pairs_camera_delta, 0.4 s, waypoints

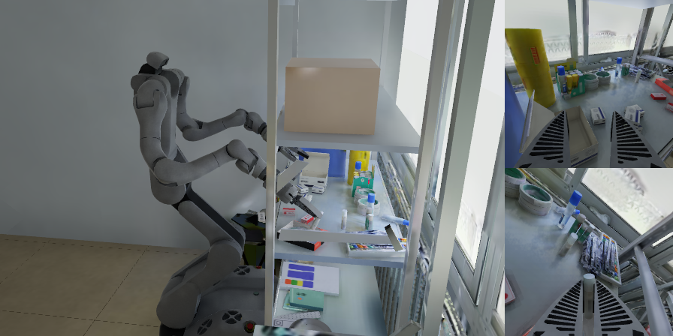R 247 179 1680, 78 62 -6, 11 -24 -96, 16. L 236 -46 2143, 71 58 -40, -63 27 -73, 78. Base. Camera 828, 0 -94 -34

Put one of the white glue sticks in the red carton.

R: position x=-18 y=+20 z=-19 rotation rx=-9.4 ry=-9.3 rz=+8.1 grip=-16 | L: position x=+0 y=+0 z=+0 rotation rx=+0.1 ry=+0.0 rz=+0.0 grip=+2 | base forward=+0 left=+0 turn_left=+0.0
